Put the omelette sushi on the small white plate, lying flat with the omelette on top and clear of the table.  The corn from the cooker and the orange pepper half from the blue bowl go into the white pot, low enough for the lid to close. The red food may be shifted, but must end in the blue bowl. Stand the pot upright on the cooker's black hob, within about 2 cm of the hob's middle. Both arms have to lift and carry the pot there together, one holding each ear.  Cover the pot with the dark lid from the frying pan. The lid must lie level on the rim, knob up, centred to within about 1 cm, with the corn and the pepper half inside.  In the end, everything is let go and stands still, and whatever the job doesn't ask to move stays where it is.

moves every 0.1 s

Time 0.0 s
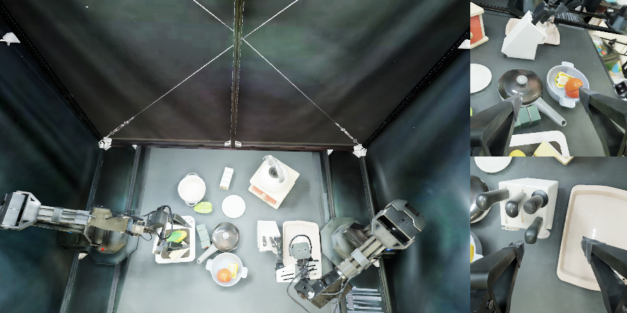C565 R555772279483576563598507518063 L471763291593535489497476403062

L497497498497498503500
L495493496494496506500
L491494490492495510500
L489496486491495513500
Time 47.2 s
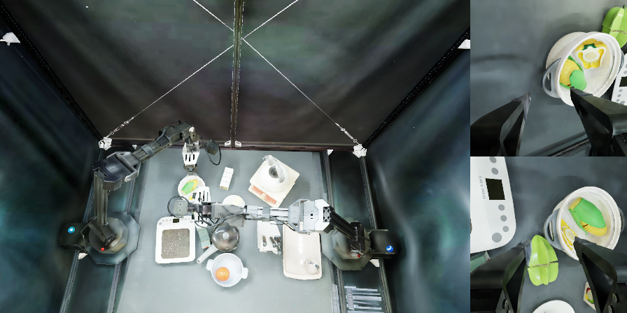C565 R468789328452582532504465594046 L464791365502593462506462408043

R494517510 L498513493
R494516507 L498512494
R494516507 L497512494
R494516507 L498512494
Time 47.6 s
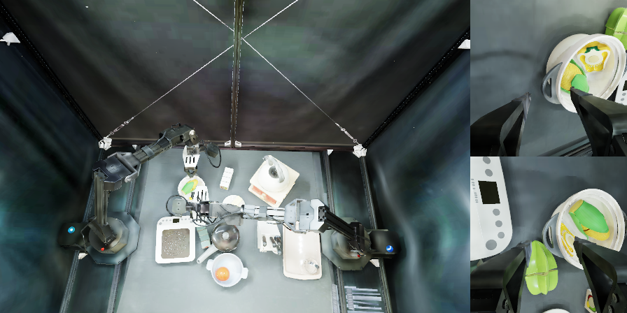C565 R466792329453582533504465594046 L464794364502593463505463407043

R496513506 L498510495
R496512506 L497509495
R496513506 L497510494
R496513506 L498511494
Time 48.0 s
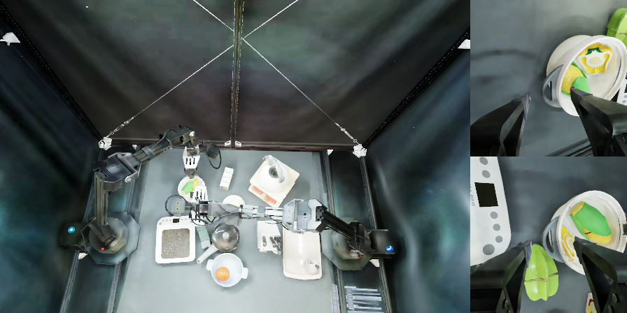C565 R465794330453582533504465594046 L464795363503593463505463407043

R496513506 L498512494
R496514506 L497512494
R496512505 L497511495
R498510505 L497509496
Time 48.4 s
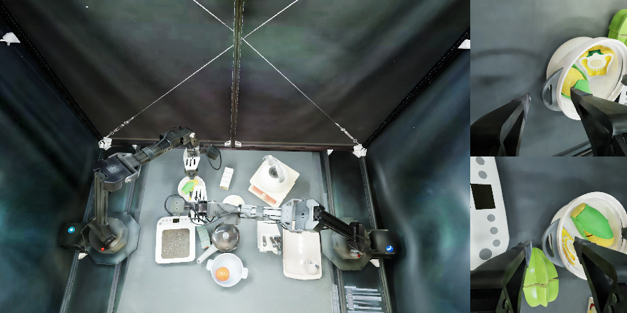C565 R464795331453582533504465594046 L465796363503593463505463407043

R498509504 L497509496
R499508504 L497509496
R499509504 L497509496
R499508504 L497507496
R500507504 L498506497
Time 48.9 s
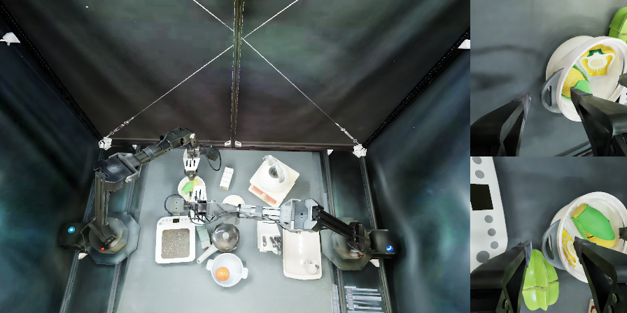C565 R464797331453582533504465594046 L464798362502593462505462408043

R500503502501501500460 L499503499499500500460
R500501501501500500460 L499502499499500500460
R499500499501500500469 L499501500500500500471
R500501501500500500476 L499500499500500500482
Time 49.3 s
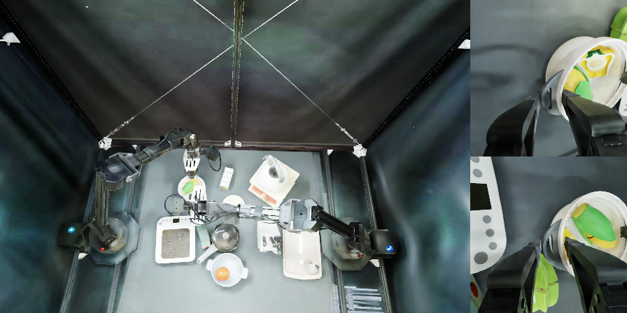C565 R464797332454582533504465593025 L464798362502593462505462408019

R500501500500500500476 L499500500500500500482
R500500500500500500476 L499500500500500500482
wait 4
R500487500 L499486500
R500473500 L500472500
R499459493 L498458492500499500490
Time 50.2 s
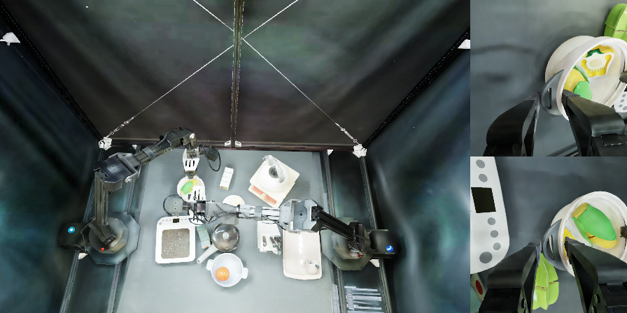C565 R463794330454582533503465594025 L463795361501592460506460408019

R500449487501499500490 L497448486502498499490
R498457476500497501490 L495458475502496498490
R497472467500496501490 L493473466502495498490
R497482468499496501490 L494484467501496498490
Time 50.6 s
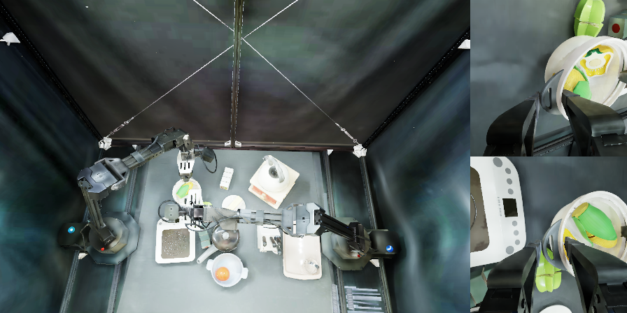C565 R461784322453582531499464593025 L460785352502592461510461408019

R497487467499496501490 L494489466501496498490
R496489464499496501490 L493491463501495498490
R497490466499497501490 L494492465501496498490
R497490466499497501490 L494493465501496498490
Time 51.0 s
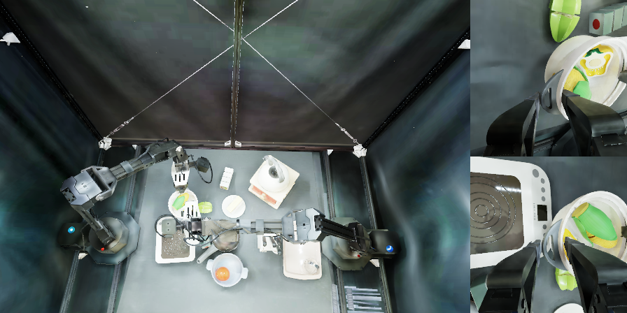C565 R460783309451582528493464593025 L457783339505592462515461409019

R496491465499496501490 L493494463501495498490
R495493467499497501490 L493495466501496499490
R495495467500497501490 L492497466501496499490
R495496466500496501490 L492498464501496499490
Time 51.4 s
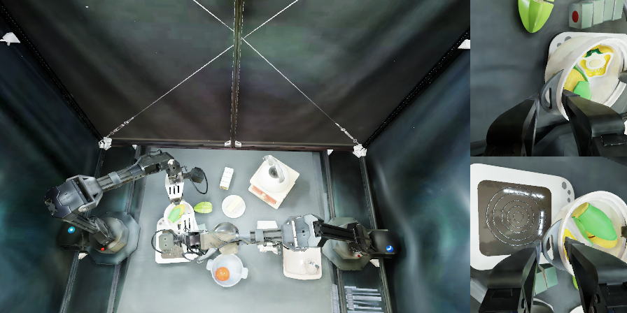C565 R458781297449582525488464593025 L453782327508592462521461410019

R495496468500497501490 L492498466501496499490
R495497467499497500490 L492499465501496500490
R495498465499496500490 L492500463500496499490
R496499470499497500490 L493501467500497499490
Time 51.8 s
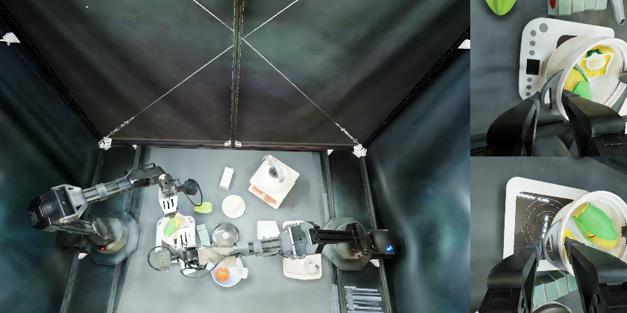C565 R456781284448582522483464592025 L450782314510592463526462411019

R497504475500497500490 L495506471500497499490
R497508477500497500490 L495511474500497500490
R498516485 L498519483
R499522494 L500524492
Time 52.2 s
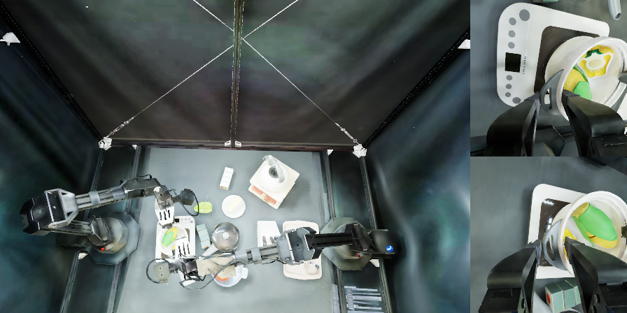C565 R455786277447582520479465591025 L448786306512592464529462412019

R500516499 L501519498
R501510501 L502512500
R501504501 L502506500
R501502501 L502504500
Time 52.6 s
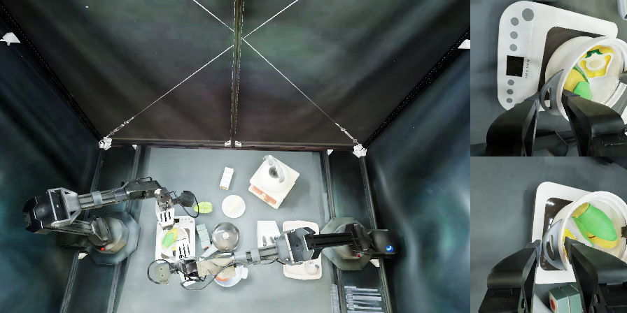C565 R455789277447582520480465591025 L447789306512592464529462412019

R501501502 L502503500
R501501502 L502503499
R501501502500501500514 L502503499500500501520
R501501502500501500514 L502502500500500501520
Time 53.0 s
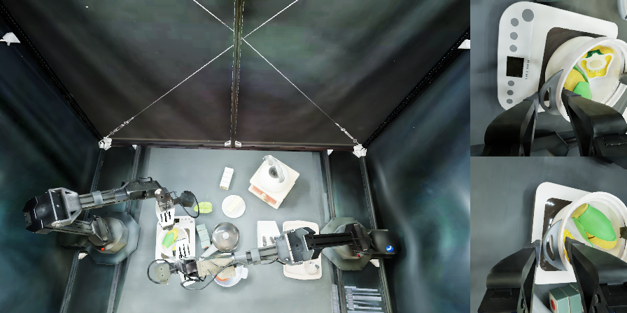C565 R455789277447582520480464591031 L448790306512592464528462412029

R501501501500500500512 L502502500500500501516
hold
R502499498 L502499502
R501497498 L502499501
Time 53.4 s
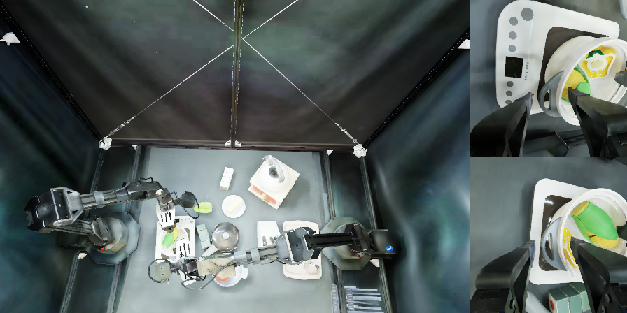C565 R455790278447582521480464591038 L448791305511592463529462412038

R500497498 L502499501
R505485496 L502487506
R510475493 L502476511
R515468481 L512471509502499500507
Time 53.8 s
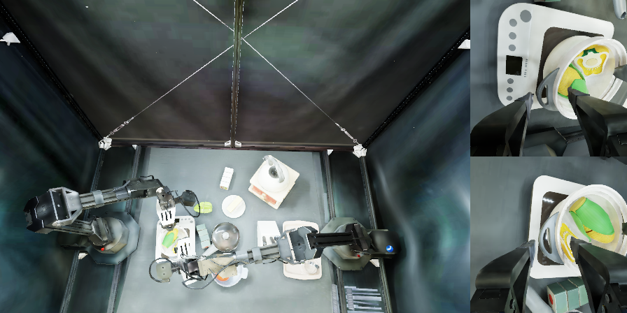C565 R457787278448583521481464591038 L449786307510593464529462412039

R517468471 L522472508505496501507
R516475467 L523477504505497501500
R513485461 L529488498506498502500
R509492461 L534495495507497503500
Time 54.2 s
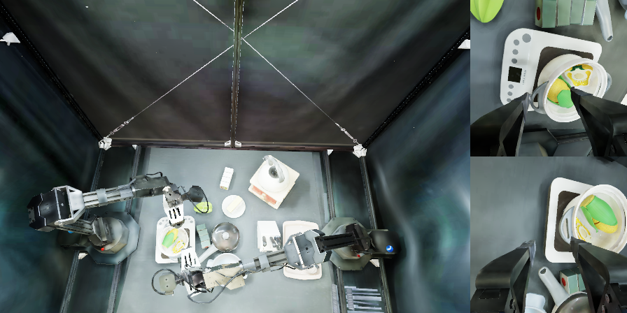C565 R462781267447583521481465592038 L457780308509595470535469412044

R507494459 L540498492508497503500
R506495457 L541499492508498503500
R506502457 L542499492508497502500
R506505457 L542499493508497502500
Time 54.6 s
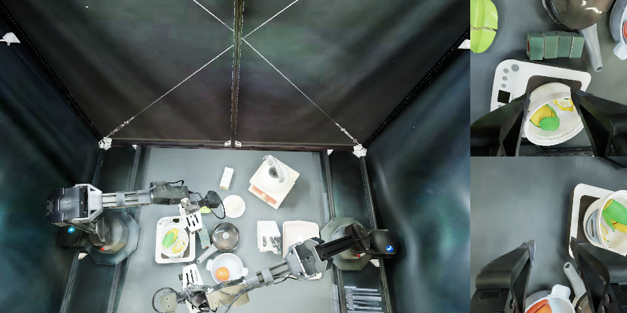C565 R464778254447582520481465592038 L472780304505598479540479411044

R505504463 L542498493508497502500
R504504470 L541497493508497502500
R503504475 L541497492508497502500
R502504484 L541498493508496502500
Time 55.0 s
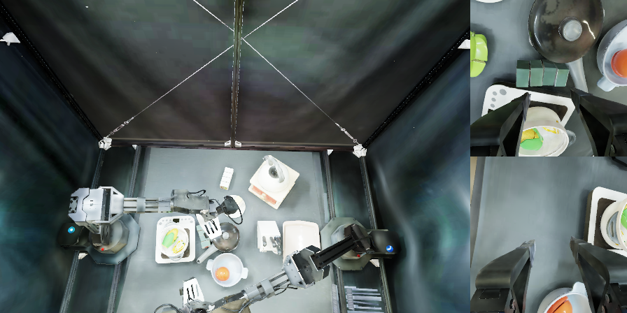C565 R466779244447582520480465591038 L486781301501599488545489412044

R501504491 L539498493508496501500
R500504496 L534498494507497501500
R500504497 L521496497505499500500
R500504497 L516499499504499500500
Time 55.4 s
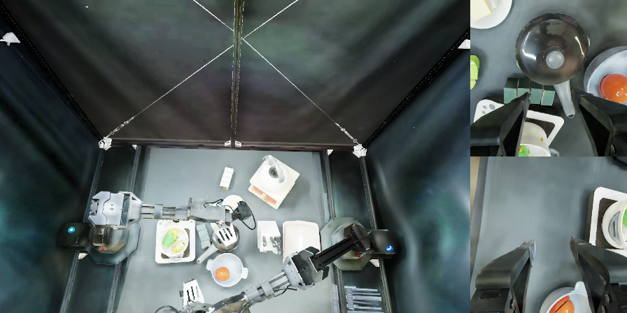C565 R466779244447582520480465591038 L496783299499600495548496413044

R500504497 L516501500504498499500
R500503496 L515502499503498499500
R501502496 L511498499
R501501498 L506500500
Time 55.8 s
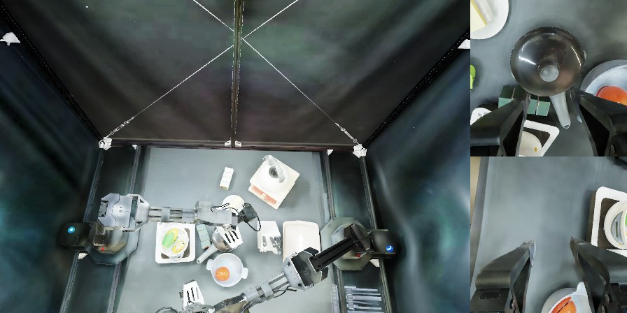C565 R466779243447582521480464591038 L500786298498600498550499413044

L503501501
L502501502
L501501502
L499502502
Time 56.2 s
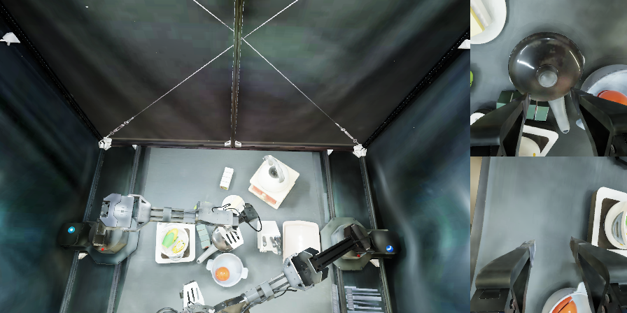C565 R466779243447582521480464591038 L502787298499600498550498413044

L498503502
L498503502
L498502502
L498499502
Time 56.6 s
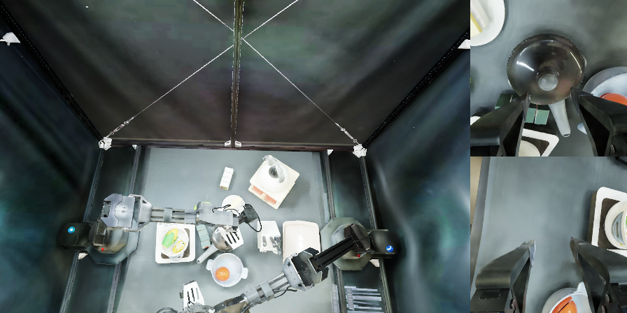C565 R466779243447582521480464591038 L502789298499600498550498413044

L498498502
L498498502
L498497502
L499497502
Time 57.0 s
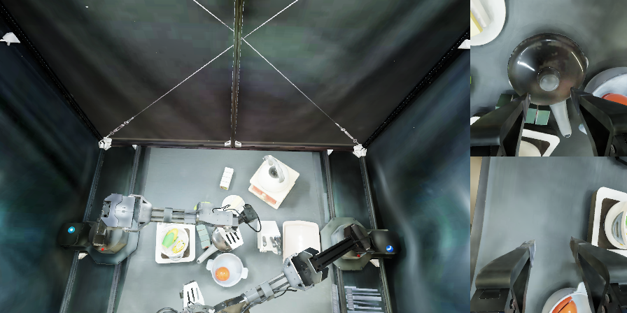C565 R466779243447582521480464591038 L501790298499600498550499413044

L499496501
L500496501
L501495501
L501495500
L501496500
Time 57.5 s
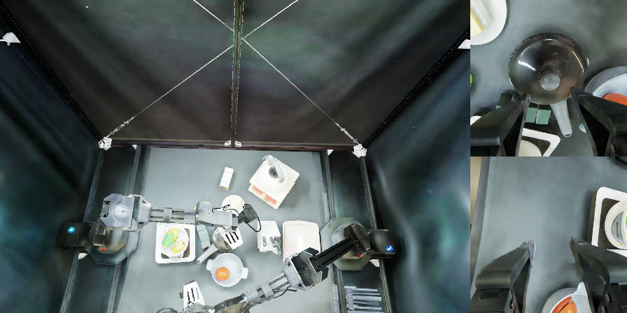C565 R466779243447582521480464591038 L501789298499600498550499413044

L500498500
hold
hold
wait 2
L499509499501501501500
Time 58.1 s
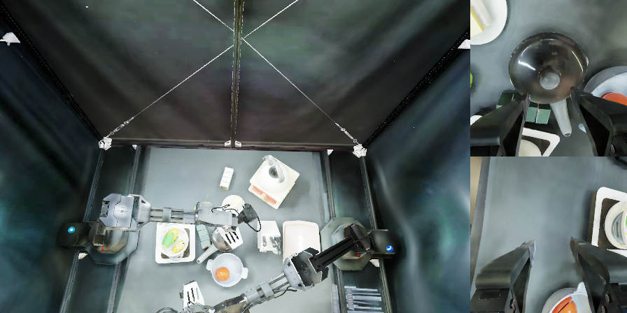C565 R466779243447582521480464591038 L501789299499600499550499414044

L499518499
L499524499
L498529498
L498525499
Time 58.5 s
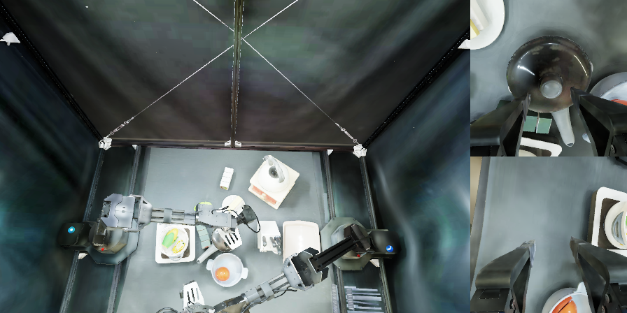C565 R466779243447582521480464591038 L501794299501600499550499413044

L499518499
L499512499
L499511499
L499509499
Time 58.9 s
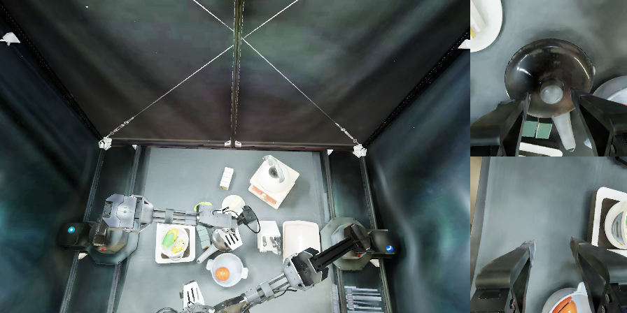C565 R466779243447582521480464591038 L501796299501600499550499413044

L498509499
L498509499501500502460
L498509499501500502460
L499506499500500502470
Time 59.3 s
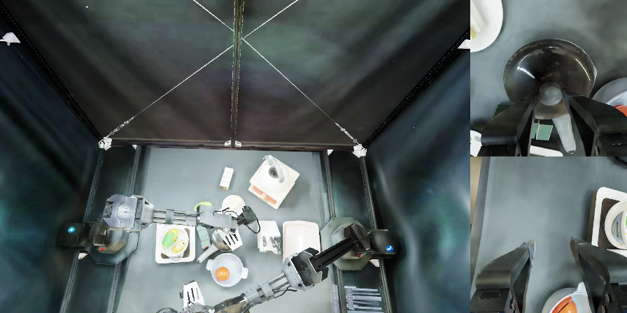C565 R466779243447582521480464591038 L501796299500600500550500414025

L499505498500500501476
L499506498500500502476
L499506498500501502476
L499493498
L498481498
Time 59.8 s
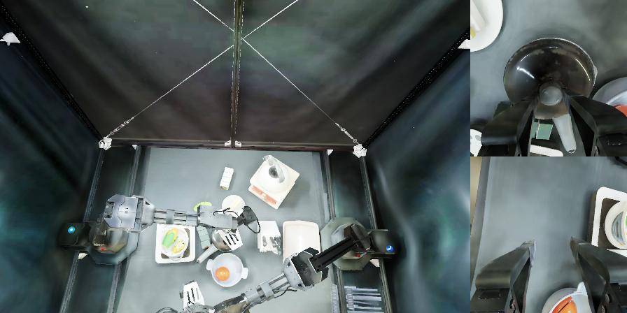C565 R466779243447582521480464591038 L500796299498600500550501413025

L486468496
L475457495
L467457493500500497490
L463466493
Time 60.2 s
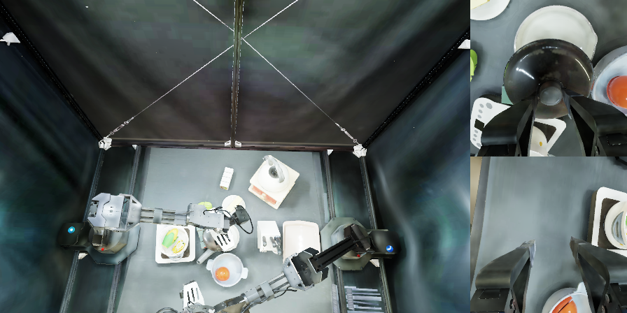C565 R466779243447582521480464591038 L492786297497600500549502413025

L464474493
L464476493
L463477493
L463478493
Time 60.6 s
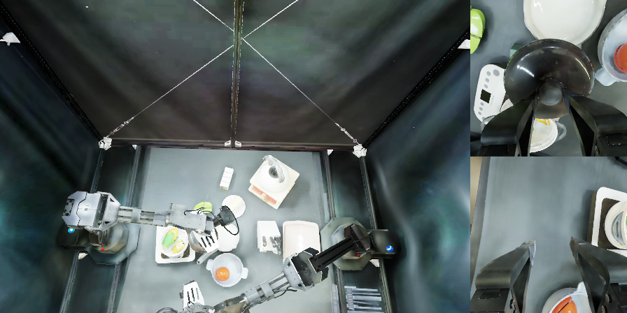C565 R466779243447582521480464591038 L479779294497600500550501413025

L463479494
L462480494
L463480494
L463481494
